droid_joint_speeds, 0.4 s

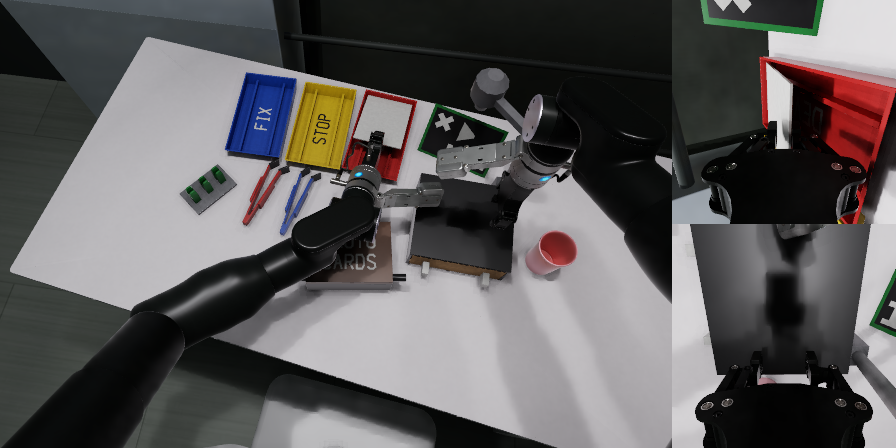R joints 106 23 -128 -62 40 20 64, 528 -208 122, 0 0 -100, 100 5 0, 39. L joints -43 7 61 -60 46 44 -17, 659 28 51, 89 -2 -45, -45 0 -89, 13. Camera 151 -11 855, 36 9 -93, 24 -97 0

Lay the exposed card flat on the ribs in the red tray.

[0.00, 0.00, 0.00, 0.00, 0.00, 0.00, 0.00, 0.40, -0.38, -0.06, 0.11, 0.20, -0.16, -0.07, -0.92, 0.80]
